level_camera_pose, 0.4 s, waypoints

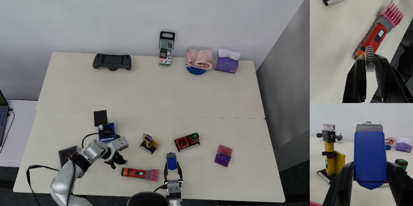R 87 995 234, -8 -17 98, 99 -13 6, 40. L -122 991 248, 53 84 -8, 46 -37 -80, 11. Camera 1099, 1 88 47, 100 -1 0
R522749308492483598599487506040 L469748312553584492546463420011

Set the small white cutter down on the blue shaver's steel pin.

R520746309485465593598482509000 L492733317586551495522456413000
